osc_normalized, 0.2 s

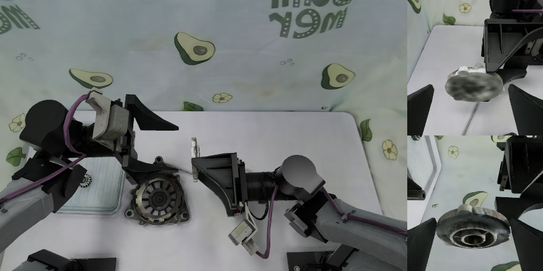R 198 0 188, 0 100 -4, 3 4 100, 84. L 232 51 242, 0 -100 -1, -100 0 5, 85. Camera 52 -5 728, 38 -1 -92, -3 -100 0

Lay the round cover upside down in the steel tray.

[0.002, -0.001, -0.005, 0.006, 0.001, 0.006, -0.65, -0.001, -0.002, -0.003, 0.000, 0.000, 0.000, -0.97]
